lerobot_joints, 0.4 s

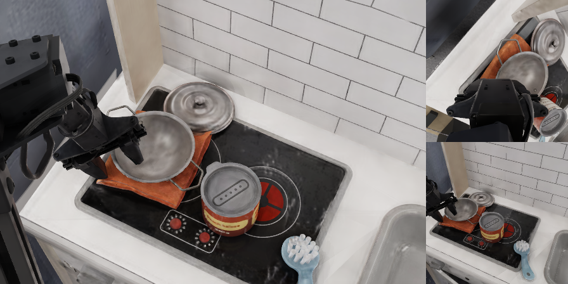R joints 44 29 25 -28 37 18, 262 177 37, 21 -21 -95, 70 -65 30, 35. Camera 3 -97 666, 45 26 -85, 49 -87 0
{"j1.pos": 43.5, "j2.pos": 29.0, "j3.pos": 25.5, "j4.pos": -28.0, "j5.pos": 37.3, "j6.pos": 18.2, "grip.pos": 68}

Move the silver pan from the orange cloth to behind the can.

{"j1.pos": 43.5, "j2.pos": 29.3, "j3.pos": 25.5, "j4.pos": -28.1, "j5.pos": 37.0, "j6.pos": 18.3, "grip.pos": 59}
